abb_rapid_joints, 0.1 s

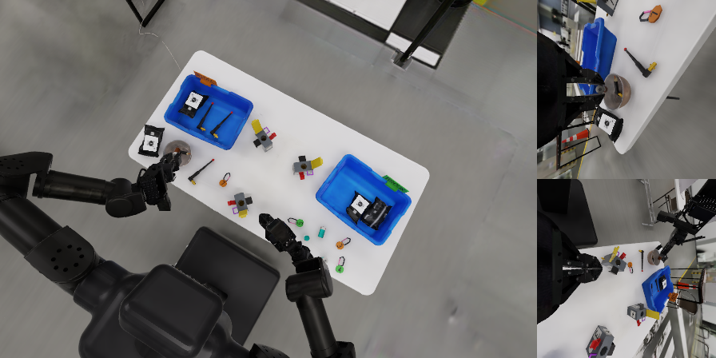R joints 0 -47 28 -134 -14 46 38, 309 -42 120, 19 70 -69, 96 -28 -2, 0. L joints -66 85 -119 -133 -82 28 -64, 332 387 101, 56 33 -76, -52 85 -1, 22. Camera 292 -82 1152, 15 9 -98, 52 -85 0
T_ROB_R: MoveAbsJ [0.3,-46.6,28.1,-133.7,-13.5,46.4,37.9], vmax, fine, tool0;
T_ROB_R: g_MoveTo 0.0;
T_ROB_L: MoveAbsJ [-66.0,85.4,-119.3,-132.7,-81.8,28.2,-64.2], vmax, fine, tool0;
T_ROB_L: g_MoveTo 21.8;

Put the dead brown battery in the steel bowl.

T_ROB_L: MoveAbsJ [-65.3,85.2,-119.8,-131.4,-83.2,29.1,-63.8], vmax, fine, tool0;
T_ROB_L: g_MoveTo 0.0;
